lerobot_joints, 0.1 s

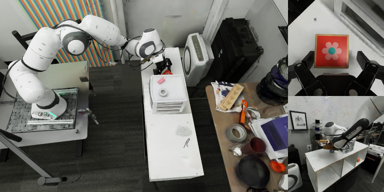R joints 34 51 -20 -85 -23 141 86, 742 166 330, 31 -38 -87, -73 -68 3, 84. Camera 559 -516 1403, 2 45 -89, 100 -6 -1
{"j1.pos": 34.0, "j2.pos": 50.7, "j3.pos": -19.8, "j4.pos": -85.2, "j5.pos": -23.3, "j6.pos": 141.1, "j7.pos": 86.1, "grip.pos": 100}

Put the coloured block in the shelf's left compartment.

{"j1.pos": 34.0, "j2.pos": 52.0, "j3.pos": -20.1, "j4.pos": -83.6, "j5.pos": -23.2, "j6.pos": 142.1, "j7.pos": 87.3, "grip.pos": 52}
